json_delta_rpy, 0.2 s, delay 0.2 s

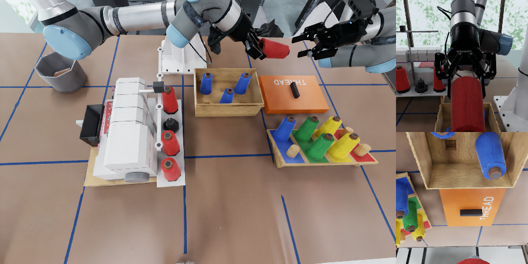R 303 282 303, 1 79 -61, -100 2 1, 64. L 307 404 320, -2 -93 -36, -100 2 0, 70. Camera 801 6 705, -41 7 -91, 6 100 5

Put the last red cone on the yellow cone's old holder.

{"right": {"position": {"x": 0.0, "y": -0.1, "z": -0.3}, "grip": 0.27}, "left": {"position": {"x": 0.1, "y": -2.0, "z": -1.1}, "rotation": {"roll": -0.1, "pitch": -0.1, "yaw": -0.1}, "grip": 0.75}}
